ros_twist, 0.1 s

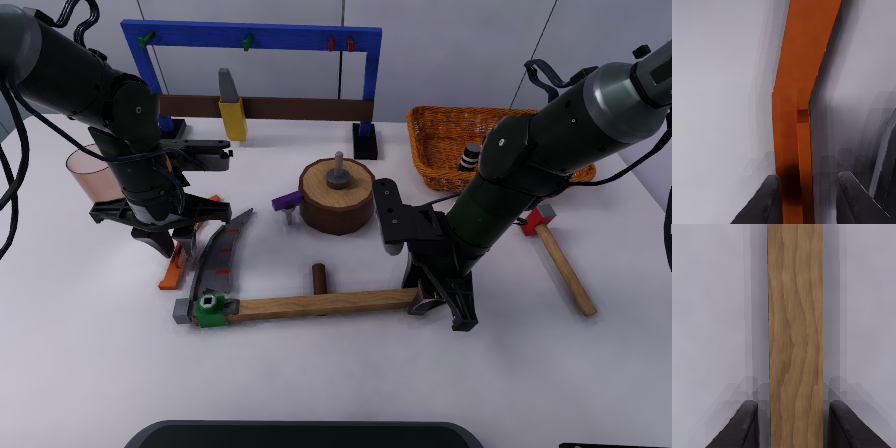R 222 -134 21, -7 26 -96, 99 10 -5, 29. L 290 186 28, 0 0 -100, 2 -100 0, 24. Camera -19 -18 439, 65 -3 -76, 0 -100 3

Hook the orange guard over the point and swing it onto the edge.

right_twist: {linear: {x: 0.000, y: 0.000, z: 0.000}, angular: {x: 0.00, y: 0.00, z: 0.00}}
right_gripper: {position: 0.028}
left_twist: {linear: {x: -0.004, y: 0.000, z: 0.000}, angular: {x: 0.00, y: 0.00, z: 0.00}}
left_gripper: {position: 0.024}
